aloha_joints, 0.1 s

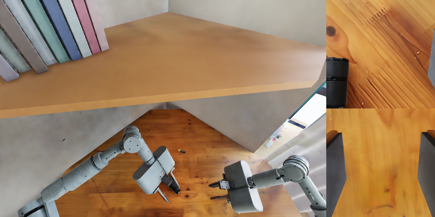R joints 142 -61 -106 -105 61 96 -55, 456 -213 98, 4 50 -86, 100 -9 -1, 41. L joints -149 -95 146 -93 -51 95 63, 453 -28 128, -37 -44 -82, -76 65 -1, 62. Base. Head 0 46. Camera 299 1 776, 69 0 -72, 0 -100 0
[-2.594, -1.655, 2.545, -1.627, -0.894, 1.661, 1.093, 0.70, 2.486, -1.068, -1.857, -1.824, 1.070, 1.677, -0.963, 0.47, 0.000, 0.000, 0.000, 0.000, 0.802]

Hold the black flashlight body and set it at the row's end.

[-2.594, -1.656, 2.545, -1.627, -0.894, 1.661, 1.093, 0.69, 2.486, -1.068, -1.856, -1.824, 1.070, 1.677, -0.963, 0.46, 0.010, 0.002, 0.000, 0.000, 0.802]
